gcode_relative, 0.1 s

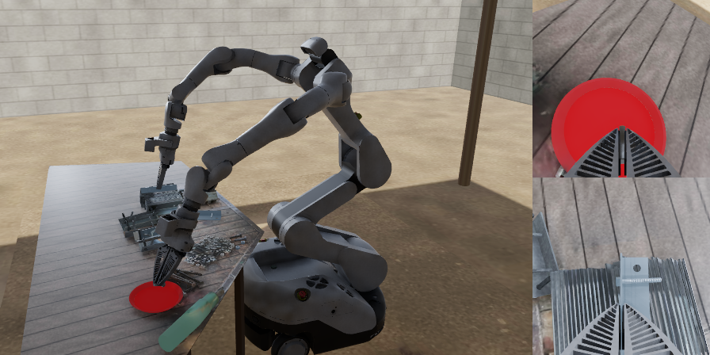R 622 -237 88, 26 -2 -96, -6 -100 0, 2. L 721 465 49, 47 15 -87, 58 -80 18, 5. Base. Camera 840 1793 854, -31 -89 -34, -94 33 0

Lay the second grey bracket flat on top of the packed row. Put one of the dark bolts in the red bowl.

T1 G91 G1 X0.0 Y0.0 Z0.0 A0.0 B0.0 C0.0 S0.0
T2 G91 G1 X-3.0 Y6.4 Z-3.7 A0.4 B0.2 C0.2 S0.0
